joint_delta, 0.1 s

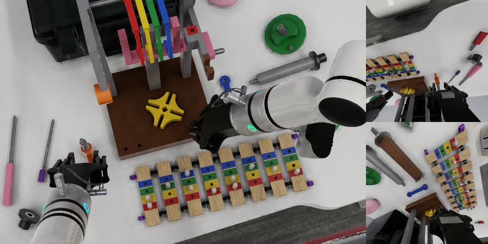R joints 34 109 -136 -68 47 39 166, 356 -24 58, 28 43 -86, -87 50 -3, 7. L joints -5 -109 136 87 14 -41 128, 355 166 54, 63 -12 -77, 19 98 0, 36. Camera 110 69 822, 32 -9 -94, -27 -96 0

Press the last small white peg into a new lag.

R470469499452492516513493 L500500500500500500500501
